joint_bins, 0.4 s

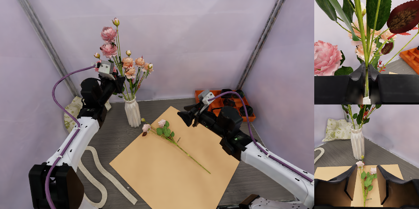R joints 26 71 51 21 -16 -1, 358 -78 324, 74 67 2, 67 -74 1, 40. L joints -7 94 83 19 19 -2, 517 184 403, 89 -43 13, -44 -90 -1, 5. Camera -73 48 831, 69 -2 -73, -6 -100 -3

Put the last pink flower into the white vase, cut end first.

109 98 117 110 145 129 117 124 141 121 132 123 141 0
